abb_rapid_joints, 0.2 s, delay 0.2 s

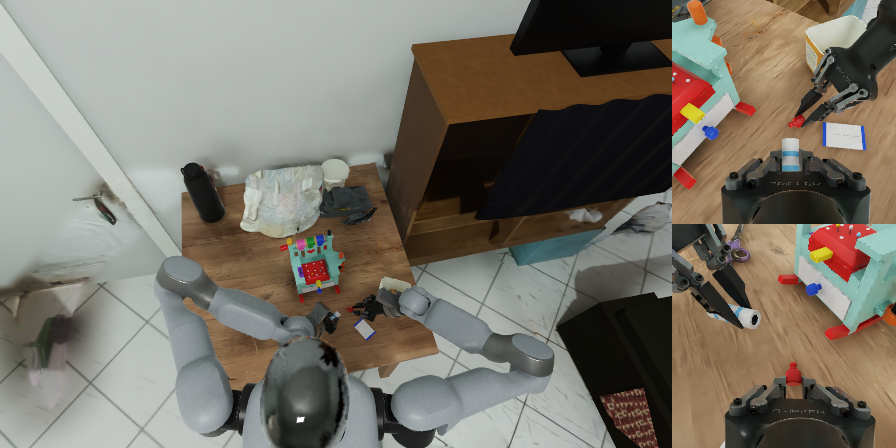R joints -8 26 -63 108 42 -21 -26, 381 -110 31, 17 62 -77, 97 -25 1, 18. L joints -15 -58 88 -129 -114 8 -60, 338 -46 88, 45 -37 -82, -64 -77 -1, 20. Camera -81 -37 1403, 52 0 -86, 3 -100 2
T_ROB_R: MoveAbsJ [-8.2,25.8,-63.3,108.1,42.3,-20.9,-26.1], vmax, fine, tool0;
T_ROB_R: g_MoveTo 18.2;
T_ROB_L: MoveAbsJ [-15.2,-57.8,88.1,-129.2,-113.8,7.5,-60.1], vmax, fine, tool0;
T_ROB_L: g_MoveTo 19.6;

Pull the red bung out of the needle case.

T_ROB_R: MoveAbsJ [-9.3,26.7,-64.0,106.8,41.8,-19.8,-25.6], vmax, fine, tool0;
T_ROB_R: g_MoveTo 0.0;
T_ROB_L: g_MoveTo 0.0;
